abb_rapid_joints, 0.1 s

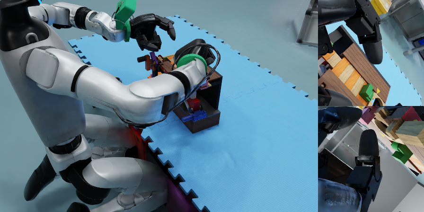R joints -56 -68 68 8 -49 -17 -30, 370 -141 193, 65 -5 -76, 19 98 10, 14, tips 7 75 124, 4 99 117, -42 46 51. L joints -53 52 -61 -14 -62 16 43, 343 -2 248, 12 -95 -28, -95 -3 -30, 51, tips -8 -58 130, -9 -117 125, -46 -48 60. Camera -94 -681 655, 41 67 -62, 85 -53 0
T_ROB_R: MoveAbsJ [-56.2,-68.4,67.8,7.6,-49.2,-17.1,-30.2], vmax, fine, tool0;
T_ROB_R: g_MoveTo 14.3;
T_ROB_R: Set_thumb [7.4,75.3,123.8];
T_ROB_R: Set_index [4.3,98.8,116.9];
T_ROB_R: Set_middle [-42.2,45.9,51.0];
T_ROB_L: MoveAbsJ [-52.6,51.9,-61.2,-14.0,-61.5,16.1,43.4], vmax, fine, tool0;
T_ROB_L: g_MoveTo 50.8;
T_ROB_L: Set_thumb [-7.6,-57.6,130.3];
T_ROB_L: Set_index [-9.3,-117.1,125.4];
T_ROB_L: Set_middle [-46.1,-47.8,60.0];

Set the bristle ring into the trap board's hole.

T_ROB_R: MoveAbsJ [-56.0,-68.5,67.5,7.6,-49.0,-16.9,-30.6], vmax, fine, tool0;
T_ROB_R: g_MoveTo 20.9;
T_ROB_R: Set_thumb [7.5,75.6,123.6];
T_ROB_R: Set_index [4.4,98.5,116.8];
T_ROB_R: Set_middle [-42.2,45.9,50.9];
T_ROB_L: MoveAbsJ [-49.0,56.1,-60.5,-8.2,-56.2,8.0,38.1], vmax, fine, tool0;
T_ROB_L: g_MoveTo 48.4;
T_ROB_L: Set_thumb [-7.7,-57.0,130.3];
T_ROB_L: Set_index [-9.2,-116.8,125.4];
